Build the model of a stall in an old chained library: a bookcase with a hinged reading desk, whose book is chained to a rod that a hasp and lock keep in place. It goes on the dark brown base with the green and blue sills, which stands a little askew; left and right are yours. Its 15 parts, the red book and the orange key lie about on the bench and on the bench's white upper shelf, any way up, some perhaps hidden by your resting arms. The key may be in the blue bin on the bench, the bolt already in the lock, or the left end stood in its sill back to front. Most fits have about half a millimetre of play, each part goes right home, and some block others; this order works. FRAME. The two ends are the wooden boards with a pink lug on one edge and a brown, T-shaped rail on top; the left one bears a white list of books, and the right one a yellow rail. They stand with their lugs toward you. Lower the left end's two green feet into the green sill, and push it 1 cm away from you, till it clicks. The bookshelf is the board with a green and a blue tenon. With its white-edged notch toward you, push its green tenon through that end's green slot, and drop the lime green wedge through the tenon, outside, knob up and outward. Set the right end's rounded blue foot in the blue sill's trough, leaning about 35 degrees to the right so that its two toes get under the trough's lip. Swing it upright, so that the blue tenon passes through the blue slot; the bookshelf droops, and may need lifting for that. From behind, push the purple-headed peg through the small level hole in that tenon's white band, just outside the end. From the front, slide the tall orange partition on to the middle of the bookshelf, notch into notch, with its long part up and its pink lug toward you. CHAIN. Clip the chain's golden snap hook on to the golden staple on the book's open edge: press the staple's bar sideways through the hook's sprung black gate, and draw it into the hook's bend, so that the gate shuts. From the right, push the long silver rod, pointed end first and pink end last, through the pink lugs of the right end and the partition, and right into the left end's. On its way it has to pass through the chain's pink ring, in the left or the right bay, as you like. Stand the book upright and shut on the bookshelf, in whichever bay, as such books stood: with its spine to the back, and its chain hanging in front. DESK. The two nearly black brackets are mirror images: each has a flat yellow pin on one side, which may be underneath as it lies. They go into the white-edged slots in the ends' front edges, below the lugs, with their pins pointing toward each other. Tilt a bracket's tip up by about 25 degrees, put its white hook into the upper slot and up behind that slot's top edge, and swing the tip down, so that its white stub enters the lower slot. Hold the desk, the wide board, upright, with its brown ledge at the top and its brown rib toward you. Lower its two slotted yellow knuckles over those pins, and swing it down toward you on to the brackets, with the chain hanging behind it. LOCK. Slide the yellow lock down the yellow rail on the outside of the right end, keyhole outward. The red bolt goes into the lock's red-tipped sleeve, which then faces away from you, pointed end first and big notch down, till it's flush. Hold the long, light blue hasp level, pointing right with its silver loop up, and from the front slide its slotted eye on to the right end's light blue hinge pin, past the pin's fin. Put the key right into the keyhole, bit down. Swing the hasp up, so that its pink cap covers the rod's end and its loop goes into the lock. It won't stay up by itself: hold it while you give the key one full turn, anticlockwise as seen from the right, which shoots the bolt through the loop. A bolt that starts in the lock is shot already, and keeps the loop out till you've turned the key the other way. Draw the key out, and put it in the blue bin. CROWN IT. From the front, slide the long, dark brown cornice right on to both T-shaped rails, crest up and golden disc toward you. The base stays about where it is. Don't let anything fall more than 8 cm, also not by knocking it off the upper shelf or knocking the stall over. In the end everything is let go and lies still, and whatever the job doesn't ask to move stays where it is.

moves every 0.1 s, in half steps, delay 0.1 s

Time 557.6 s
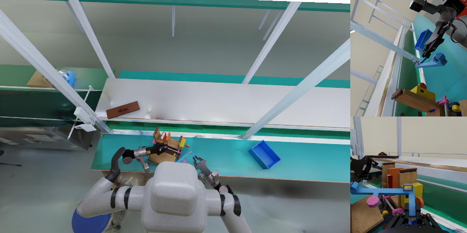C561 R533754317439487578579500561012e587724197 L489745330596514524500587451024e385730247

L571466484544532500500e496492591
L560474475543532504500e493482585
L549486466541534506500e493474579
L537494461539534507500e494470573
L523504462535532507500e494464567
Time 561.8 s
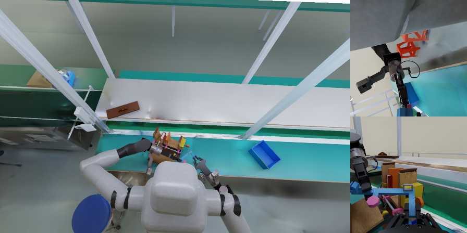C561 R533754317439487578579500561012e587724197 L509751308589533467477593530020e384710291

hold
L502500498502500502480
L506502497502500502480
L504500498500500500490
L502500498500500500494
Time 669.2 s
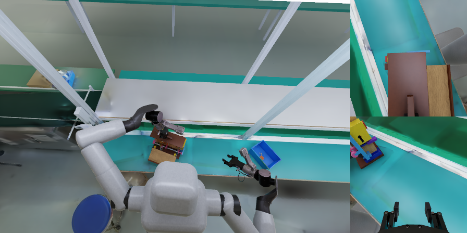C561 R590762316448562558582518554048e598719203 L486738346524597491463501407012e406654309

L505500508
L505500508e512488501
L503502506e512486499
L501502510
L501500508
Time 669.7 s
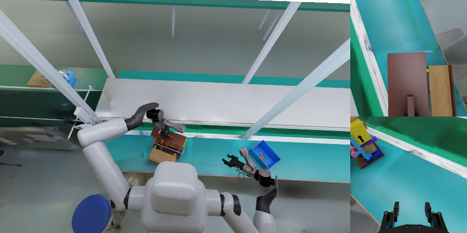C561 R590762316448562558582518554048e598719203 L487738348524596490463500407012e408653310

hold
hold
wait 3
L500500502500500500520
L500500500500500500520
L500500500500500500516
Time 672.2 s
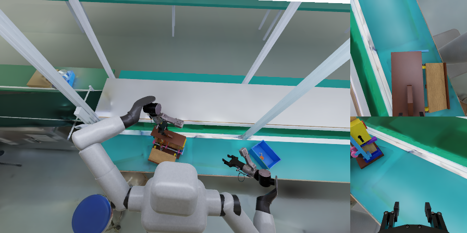C561 R590762316448562558582518554048e598719203 L484725349524597490463499407030e409646306

L498494504e505488494
Le506490495
hold
hold
hold
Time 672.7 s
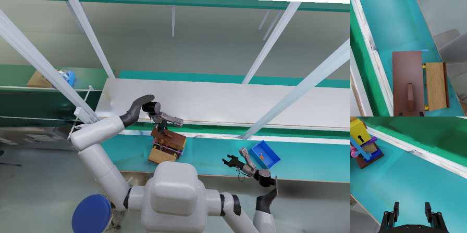C561 R590762316448562558582518554048e598719203 L484723350524596490463500407030e409644305

L502502496502506500500e498502500
L506510481504520498500e488512503
L512520459505540494500e476526504
L515528438509558491500e466540505
L514528427515570491500e458548504
L511522423519576488500e454554500
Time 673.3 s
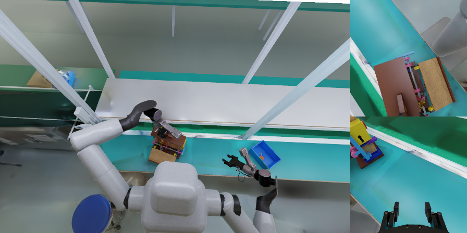C561 R590762316448562558582518554048e598719203 L486727342524597490434509426030e404650305

L508516425521576488500e453556496
L500512434525572490500e455554492
L495510444527566492500e459550490
L492506457526556496500e467542487
L493504470520542498500e475532490
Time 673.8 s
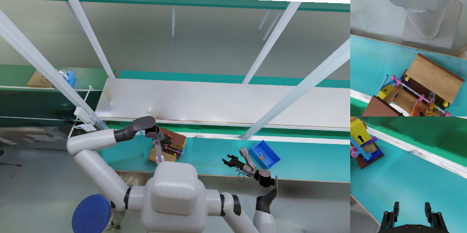C561 R590762316448562558582518554048e598719203 L486731326526596497404525486030e393662304

L496502482512524497500e485520493
L497500490504508498500e492510495
hold
hold
hold
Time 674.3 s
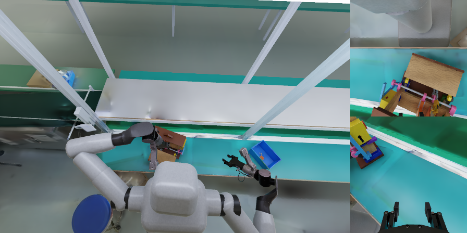C561 R590762316448562558582518554048e598719203 L485731323527596500404527503030e391666303

hold
L500506500502502502500e502500504
L500516502507510507500e511498511
L500532502509522513500e522494520
L500546502514532519500e533492529
L500558504518540523500e543492534
L500564500518550527500e552492540
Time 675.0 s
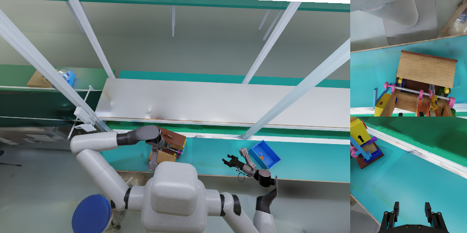C561 R590762316448562558582518554048e598719203 L485738325517598507404515523030e396665307

L498568500519558530500e562494543
L500570502521564534500e570494544
L500570500523570536500e578496541
L500566500521572538500e580498537
L502560500521572538500e581502533
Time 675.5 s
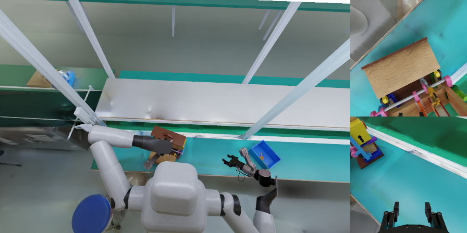C561 R590762316448562558582518554048e598719203 L485754328497597526433479571030e412664317

L506552501521572536500e581504527
L508544499519570536500e580504521
L512536501519566534500e576504517
L516530501517560531500e569506512
L516526499514552527500e561506509
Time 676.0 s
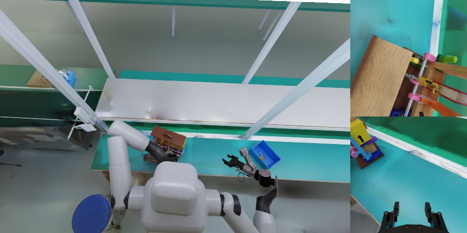C561 R590762316448562558582518554048e598719203 L488765331492586550498450587030e432665323

L514520497514542521500e551506506
L510514495509532515500e536506503
L506508497505518510500e522502500
L500504498502506504500e510502501
hold
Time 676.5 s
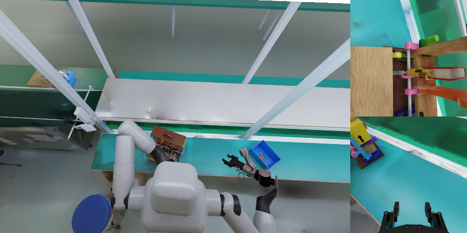C561 R590762316448562558582518554048e598719203 L491768331496580559529444577030e441666324

hold
hold
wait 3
L500506504500500502490
L501512508500500502490
L499514510500500500493e520482494
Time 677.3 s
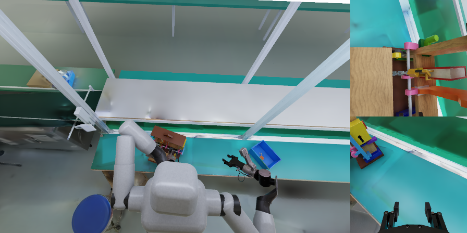C561 R590762316448562558582518554048e598719203 L491769331496580560530444577025e442666324

L499512508e521476492
L497504514
L499506512
L499506508
L499506506
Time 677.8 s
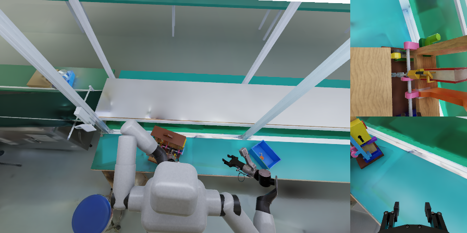C561 R590762316448562558582518554048e598719203 L491772333496580560531444577021e445665324

L499508506
L499508508
L497508506
L497506506
L499506508
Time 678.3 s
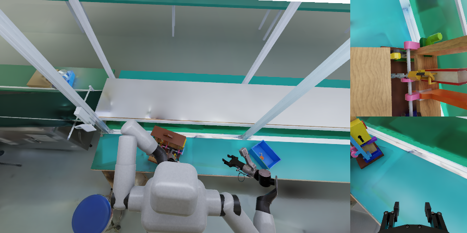C561 R590762316448562558582518554048e598719203 L491774334496580560531444577021e445666324

L499506508
L497508508
L497508506
L497508506
L499504506
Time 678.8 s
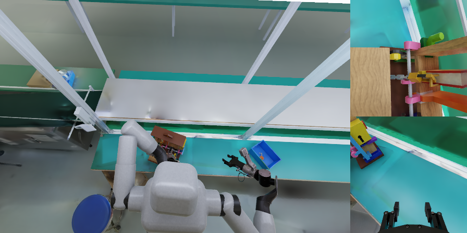C561 R590762316448562558582518554048e598719203 L491775335496580560531444577021e444667324

L498502504
hold
hold
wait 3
L498502504500500500479
L498504504500500500479
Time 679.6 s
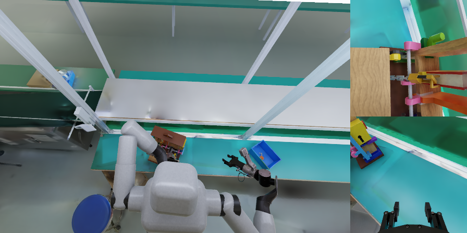C561 R590762316448562558582518554048e598719203 L490776336496580560530444577016e444668324

L498504502500498500489
L500502502500498500495
L500502502500500500495
L500502502500500500495
hold
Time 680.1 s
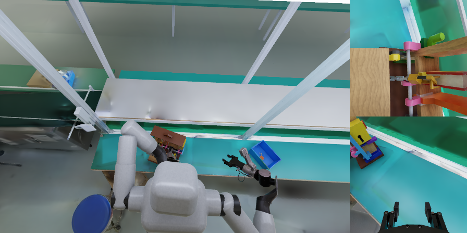C561 R590762316448562558582518554048e598719203 L490776336496580560531444577006e444668325

hold
L496502502
L494500503
L490500505
L488500505
L488500505
L490500503
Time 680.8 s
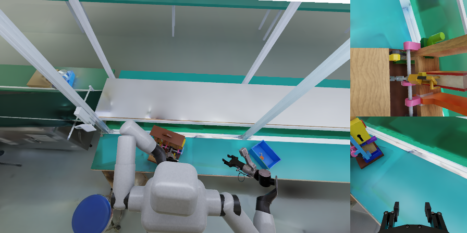C561 R590762316448562558582518554048e598719203 L489776336497580560530444577006e443668325

L492502503
L494502503
L494500503
L494500503
L494502503
L494502503
L494500503
L494500503
L494502503
L494502503
L494500503
L494500503
L494502503
L494502503
L498500500500500500514
L500500500500500500512
L500500500500500500509
hold
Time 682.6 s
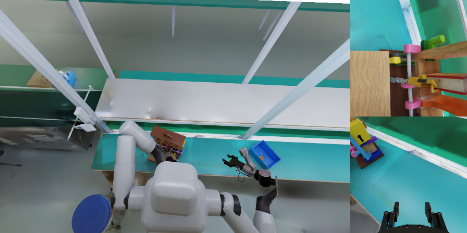C561 R590762316448562558582518554048e598719203 L489776337497580560530444577016e442668324

hold
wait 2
L501490492
L501480486
L505474484
L505474484
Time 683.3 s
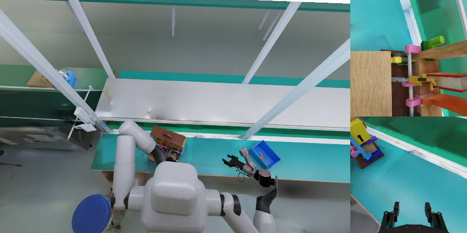C561 R590762316448562558582518554048e598719203 L488774335496580560530444577016e442666324

L504476482
L504476482
L505478486e517468488
L505486494e513476491
L502494500
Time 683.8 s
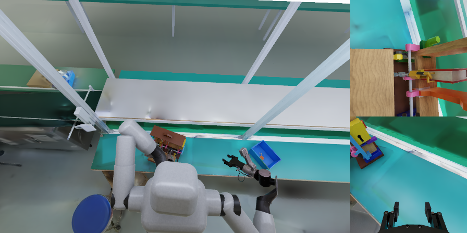C561 R590762316448562558582518554048e598719203 L489769331497580560530444577016e444661322

hold
hold
L508504499
L514506499
L518508498500500502500
L516508499
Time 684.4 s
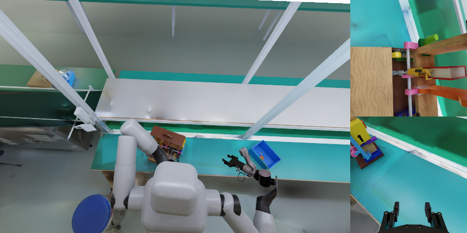C561 R590762316448562558582518554048e598719203 L491769331496580560530444577016e446661322

L510510503
L503512506
L499512508
L499510506
L499510506
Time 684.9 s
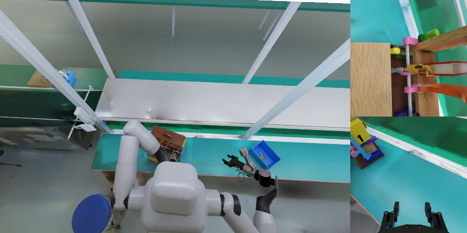C561 R590762316448562558582518554048e598719203 L493771332496580560531444577016e449663323

L499510506
L497508506
L497508506
L497508506
L498508504
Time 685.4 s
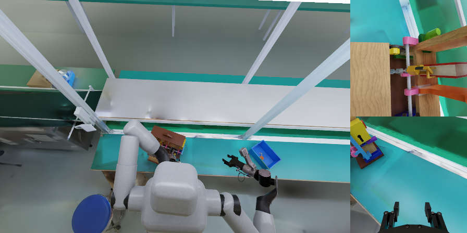C561 R590762316448562558582518554048e598719203 L493773333496580560531444577016e448665323

L498508504
L499508506e490516505
L497510506e488518505
L498508504
L498508504
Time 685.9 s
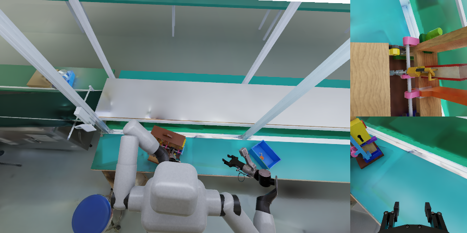C561 R590762316448562558582518554048e598719203 L492775335496580560531444577016e447667324

L498506504
L498502502
hold
hold
L498502502500498500483
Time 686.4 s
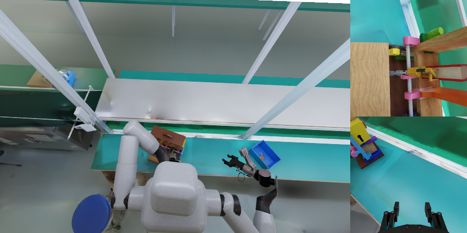C561 R590762316448562558582518554048e598719203 L492776335496580560531444577016e447668324

L498504504500498500483
L498504502500500500492
L498502502500500500495
L498502502500500500495
L498502502500500500495
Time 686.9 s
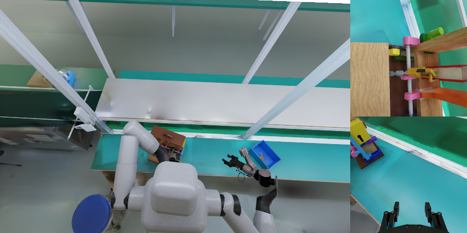C561 R590762316448562558582518554048e598719203 L492776335496580560531444577006e447668324

hold
hold
L496502502
L492500503
L492500503
L490500503
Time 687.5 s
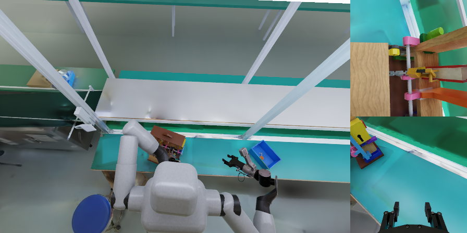C561 R590762316448562558582518554048e598719203 L492776335496580560531444577006e446668324

L488500505
L488502505
L492502503
L492500503
L492500503
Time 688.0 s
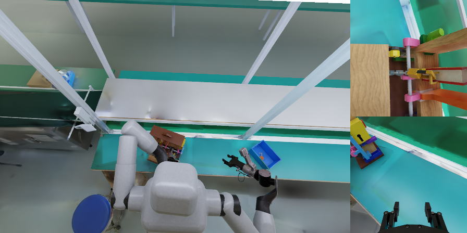C561 R590762316448562558582518554048e598719203 L491776336497580560531444577006e445668324

L494502503
L494502503
L494500503
L494500503
L494500503
L494502503
L494502503
L494500503
L494500503
L494500503
L498500500500500500515
L500500500500500500515
L501490494500500500511
L505480486
L508474481
L508474479
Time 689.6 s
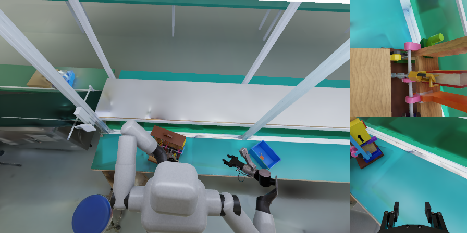C561 R590762316448562558582518554048e598719203 L490774334495580560530444577019e445666324

L510474481
L510474481
L511476483
L509486489e513480493
L508494495e512488495
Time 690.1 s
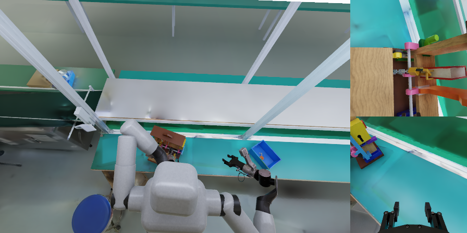C561 R590762316448562558582518554048e598719203 L490769330496580560530444577019e446661322

L504498498
L504500498
L504500498
L506500497
L504500498
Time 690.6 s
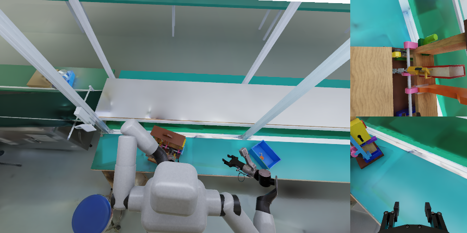C561 R590762316448562558582518554048e598719203 L491768330496580560531444577019e447660322

hold
hold
hold
hold
hold
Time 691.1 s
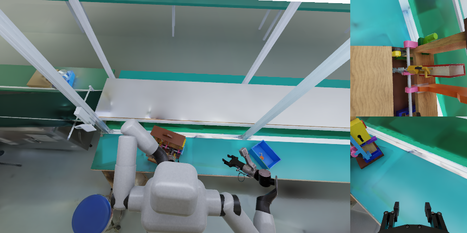C561 R590762316448562558582518554048e598719203 L491768330497580560531444577019e447660322

hold
hold
hold
hold
hold
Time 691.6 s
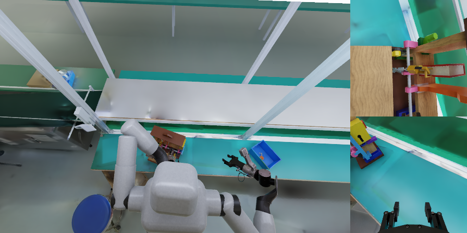C561 R590762316448562558582518554048e598719203 L491768330497580560531444577019e447660322

done
